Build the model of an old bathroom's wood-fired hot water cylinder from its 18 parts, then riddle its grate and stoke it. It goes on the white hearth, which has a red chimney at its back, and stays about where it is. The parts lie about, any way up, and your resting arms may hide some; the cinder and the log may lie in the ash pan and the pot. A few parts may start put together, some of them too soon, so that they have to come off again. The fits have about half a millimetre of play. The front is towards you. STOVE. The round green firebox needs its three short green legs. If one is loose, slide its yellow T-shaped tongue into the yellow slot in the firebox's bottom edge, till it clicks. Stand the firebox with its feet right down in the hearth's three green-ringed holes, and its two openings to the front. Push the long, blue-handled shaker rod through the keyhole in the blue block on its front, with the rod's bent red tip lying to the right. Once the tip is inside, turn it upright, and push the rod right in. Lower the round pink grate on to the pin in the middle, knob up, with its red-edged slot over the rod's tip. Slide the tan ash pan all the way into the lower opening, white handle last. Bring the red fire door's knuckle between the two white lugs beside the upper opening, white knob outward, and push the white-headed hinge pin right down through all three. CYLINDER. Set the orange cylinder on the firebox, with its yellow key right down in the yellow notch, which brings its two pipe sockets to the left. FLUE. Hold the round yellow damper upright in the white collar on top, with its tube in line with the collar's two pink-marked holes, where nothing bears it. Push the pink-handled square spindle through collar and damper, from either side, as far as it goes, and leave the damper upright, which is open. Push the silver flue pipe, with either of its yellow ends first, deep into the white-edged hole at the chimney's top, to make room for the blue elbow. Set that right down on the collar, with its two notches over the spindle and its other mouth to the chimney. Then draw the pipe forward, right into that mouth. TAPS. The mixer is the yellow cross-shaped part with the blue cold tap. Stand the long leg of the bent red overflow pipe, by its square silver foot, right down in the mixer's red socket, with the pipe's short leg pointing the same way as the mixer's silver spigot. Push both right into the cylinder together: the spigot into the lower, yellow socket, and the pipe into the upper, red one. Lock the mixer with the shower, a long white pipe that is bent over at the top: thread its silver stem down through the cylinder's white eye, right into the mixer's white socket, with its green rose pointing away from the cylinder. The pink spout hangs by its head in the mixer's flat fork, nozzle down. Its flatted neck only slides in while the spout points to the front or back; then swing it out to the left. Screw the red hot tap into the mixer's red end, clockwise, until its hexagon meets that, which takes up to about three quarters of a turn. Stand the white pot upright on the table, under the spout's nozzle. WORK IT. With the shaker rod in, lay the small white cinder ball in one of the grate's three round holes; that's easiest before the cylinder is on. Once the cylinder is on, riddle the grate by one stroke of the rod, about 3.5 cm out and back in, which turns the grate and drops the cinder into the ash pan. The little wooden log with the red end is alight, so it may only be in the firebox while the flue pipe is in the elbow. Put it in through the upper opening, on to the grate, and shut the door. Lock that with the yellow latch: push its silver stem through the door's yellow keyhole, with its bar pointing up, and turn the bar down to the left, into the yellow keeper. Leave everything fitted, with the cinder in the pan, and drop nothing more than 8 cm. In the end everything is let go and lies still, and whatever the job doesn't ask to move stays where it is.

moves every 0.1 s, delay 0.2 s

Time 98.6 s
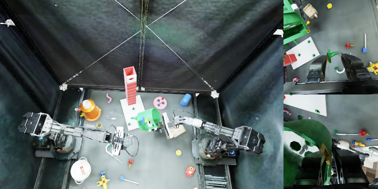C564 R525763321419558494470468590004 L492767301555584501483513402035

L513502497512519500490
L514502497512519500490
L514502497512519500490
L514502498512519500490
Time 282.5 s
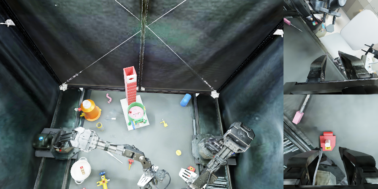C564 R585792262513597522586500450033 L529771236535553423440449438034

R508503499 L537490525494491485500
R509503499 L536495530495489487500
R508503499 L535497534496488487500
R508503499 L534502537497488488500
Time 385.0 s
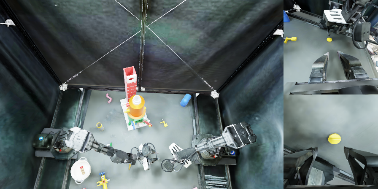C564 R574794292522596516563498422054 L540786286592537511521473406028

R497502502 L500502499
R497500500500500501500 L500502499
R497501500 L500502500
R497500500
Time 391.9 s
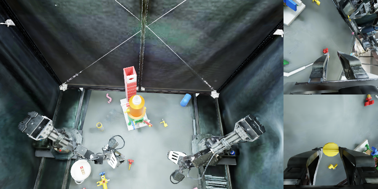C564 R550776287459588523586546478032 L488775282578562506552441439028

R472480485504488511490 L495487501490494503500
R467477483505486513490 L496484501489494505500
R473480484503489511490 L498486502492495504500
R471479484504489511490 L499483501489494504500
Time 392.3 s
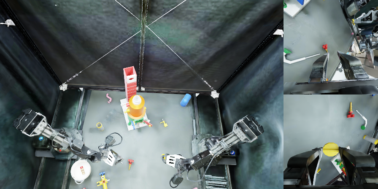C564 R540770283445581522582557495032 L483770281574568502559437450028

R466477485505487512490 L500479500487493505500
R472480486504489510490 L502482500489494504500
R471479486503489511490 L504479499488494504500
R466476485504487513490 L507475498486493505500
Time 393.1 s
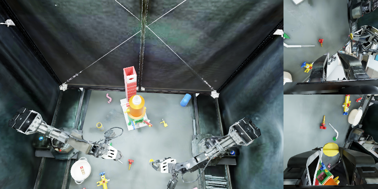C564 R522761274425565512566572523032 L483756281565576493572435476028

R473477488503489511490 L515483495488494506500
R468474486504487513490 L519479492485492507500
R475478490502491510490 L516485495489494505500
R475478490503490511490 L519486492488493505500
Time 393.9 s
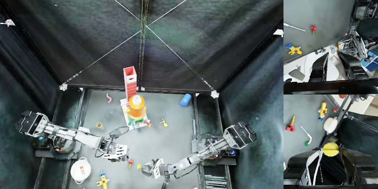C564 R505751266411546496539580547032 L492743274555580478583445507028

R497490498498500503490 L512497495494496502500
R497490498 L511498496495497502500
R498491498 L511497498496497501500
R498492499 L511497498496496501500
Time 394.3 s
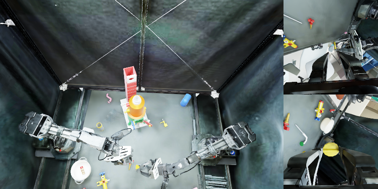C564 R503750265410544494535580549032 L495740270553581474585449515028

R498492498 L509498498496497501500
R498491499 L507500499
R498492499 L504501501
R498492498 L504501502
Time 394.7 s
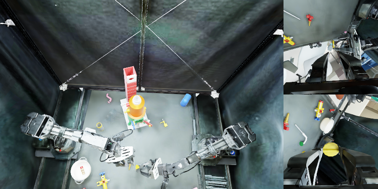C564 R503750265410543494535580549032 L497739269552580472585451518028

R498492499 L504501502
R498491499 L504502502
R498491499 L504501502
R498492499 L504501502
R498492499 L504501503
R498492499 L504502502
R498491499 L504501502
R499492498 L503501502
R498492499 L504502502
R498492499 L504501503
R498492499 L504502502
R498491499 L504501503
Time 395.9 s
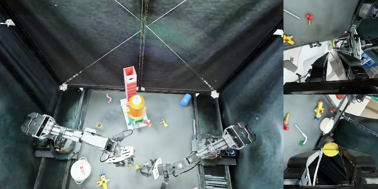C564 R503750265410543494535580549032 L497739268552580471585451519028

R498492499 L504501502
R498492499 L504501503
R498491499 L504501502
R498491498 L503501502
R499492498 L504501502
R498492499 L506510502501498499500
R499492498 L508519502503497499500
R498491499 L511525504504497500500
R498492499 L511525504504498500500
R499492498 L507518503
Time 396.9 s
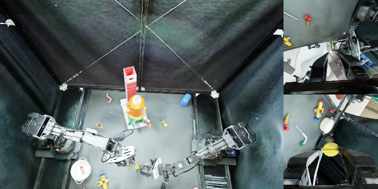C564 R503749265410543494535580549032 L500741270555580474584450521028

R498491499 L506517500
R498492499 L506517499
R498492499 L506515499501499501500
R498491499 L505515498
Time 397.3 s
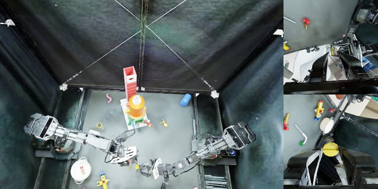C564 R503749265410543494535580549032 L503746270556580477583448521028

R498492499 L504513496
R498492499 L502513494
R498492499 L502511494
R498491499 L501507496500501500500
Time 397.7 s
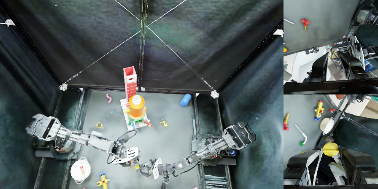C564 R503750265410543494535580549032 L505749270556580478583448522028

R498492499 L501503497
R498492499 L500503498
R498492499 L499504499
R498492499 L500503499
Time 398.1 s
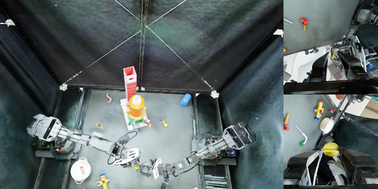C564 R503749265410543494535580549032 L505750269556580477583448522028

R498491499 L500502498
R498491499 L501503498
R498491499 L500503499
R498492499 L500503498
R498491499 L500503498
R498491499 L500502499
R499492498 L500503498
R498492499 L501503499
R498492499 L500503498
R498492498 L501502499
R498492498 L501502499
R498492499 L500503498
R499492498 L499505499
R498491499 L498507499
R498492499 L498506498500501500473
R498492499 L498503497500501500473
R498491499 L498502498500501500487
R498491499 L499502499
R498492499 L499501498
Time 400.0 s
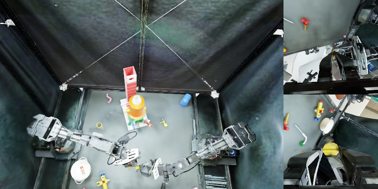C564 R503749265410543494535580549032 L505750269555580477583449522004

R498492500 L499502499
R498492499 L499501499
R498491499
R498491500 L499501499
R498492499
R498491499
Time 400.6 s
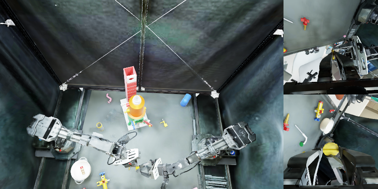C564 R503750265410543493535580549032 L505751269556580477583448522004

R498491500
R498491500
R498490499 L499502499
R498491500
R498491500
R498490500
R498491500
R498491500
R498491500500500502515
R498491500500500502515
R498490500499500502512
R498491499
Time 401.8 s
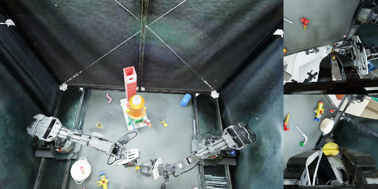C564 R503750265410544493535580549038 L505751269556580477583448521004

R498491500
R498490500
R497489500
R506487500
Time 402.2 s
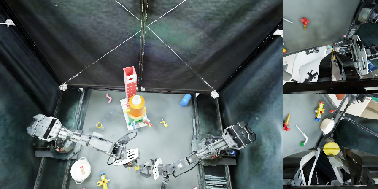C564 R504750265410544493536580549045 L505751269556580477583448521004

R514485501
R513487500
R513488499
R513489499
R513488499
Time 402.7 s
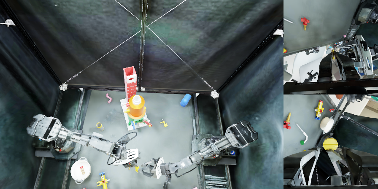C564 R507748266410543494535580548045 L505751269556580477583448521003

R511489499
R510490499
R510491499
R509491499
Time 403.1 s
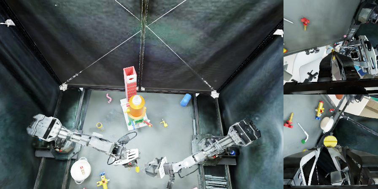C564 R510746266410543494535580548045 L505751269556580477583448521003

R507492498
R504493498
R501493498
R500494497
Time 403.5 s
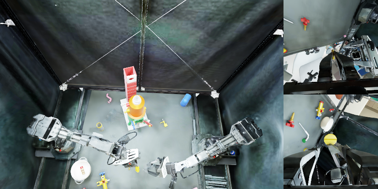C564 R513744267410543494535580548045 L505751269556580477583448521003

R500493497
R500493497
R499493498
R499493498
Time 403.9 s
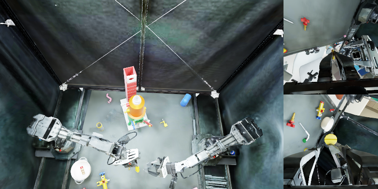C564 R513744267410544494536580548045 L505751269556580477583448521003

R500493497
R500493497
R500493497
R499493498
R499493498
R499492498
R499492498
R499493498
R500494497
R499492498
R509500496502497500485
R520508493506494498485
R527515491508492497492
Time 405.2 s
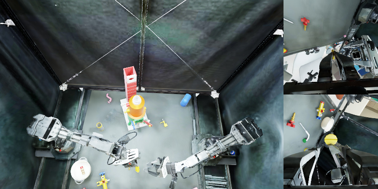C564 R514745267410544494536580549042 L505751269556580477583448521003

R529517490507492496500
R532518490508491496500
R534517489509491496500
R536518487510490496500
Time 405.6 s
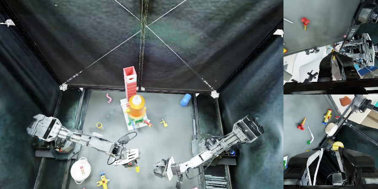C564 R522751264413549491535573559031 L505751269556580477583448521003

R524511492506493497500
R524512492506493497500 L504503497502505498498
R528514492507492497500 L508506494505509496498
R535518487509490496500 L512509492506512494498
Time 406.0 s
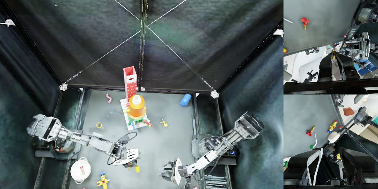C564 R533757260417555487532564570031 L505751269556580477583448520003

R523512491506493497500 L509506493504509496498
R523512492507493497500 L509505494504509497498
R528515492509492497500 L511505494506510496498
R535519488510490496500 L514505494507512495498
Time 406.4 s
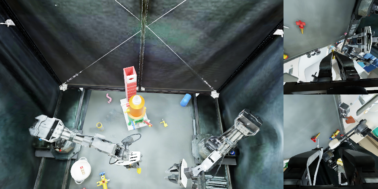C564 R542762257421560485528556578031 L508754267556579475582444508003

R524513492507493498500 L510503495504508497498
R523513493507493498500 L509502495504509497498
R527517493509492497500 L511503496505511496498
R535520489510489495500 L513505496506512495498
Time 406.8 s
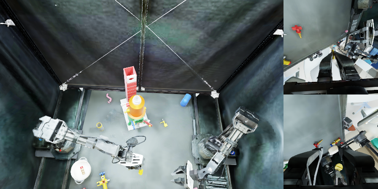C564 R551767254425565484523547585031 L510757266556579474581441496003

R524514492507492497500 L511501499504507496498
R524514493508493497500 L511501499504508496498
R528518493510492496500 L513502498505510496498
R535521490511489496500 L515504498506512495498
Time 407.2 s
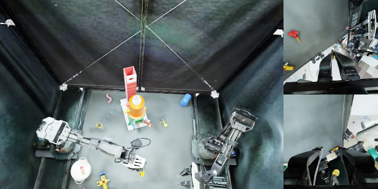C564 R561773251430570483516538591031 L513759263555578472577439480003

R524514493507493498500 L512501501504507496498
R524513493507493497500 L512501501504507496498
R528515491508492497500 L514502500506509495498
R534517487510490496500 L515504500507511495498
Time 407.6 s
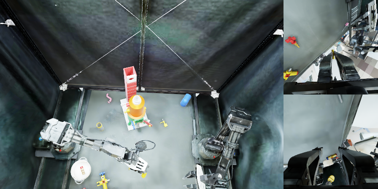C564 R571779248435575484509528596031 L516762261554578470571438467003

R536518487510489496500 L515503500506512495498
R536518486510489496500 L515504501506512495498
R536518486510489496500 L515504501506512495498
R524511489506493497500 L511500502504507496498
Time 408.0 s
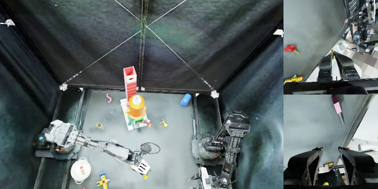C564 R582786245441580487499516599031 L520765260553579468562438452003

R524511490506493497500 L512499501504507496498
R528513488507492497500 L513500500505509496498
R535517486509489496500 L515503500506511495498
R525510489506492498500 L511500502504507496498
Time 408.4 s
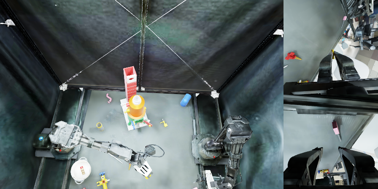C564 R592792242447584490491506599031 L523767259552579467554440441003

R511503493502496499500 L514502502506510496498
R503499495 L518504500508514494498
R500498497 L521507499509517493498
R500498496 L521506498509518493498
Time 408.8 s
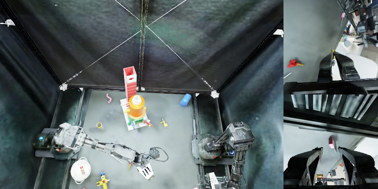C564 R599796240450586492484499599031 L526770257550579466543443430003

R500498496 L521506499509518493498
R500498496 L521505499509518493498
R500498497 L521505498509518492498
R500498497 L521505498510518493498
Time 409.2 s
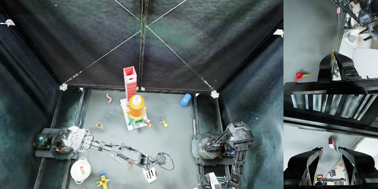C564 R599796240450586492484499599031 L532775255547580464520450416003

R500498497 L521503499509517493498
R500498497 L519502500508515493498
R500498497 L516499500507512494498
R500498497 L513498500505510495498
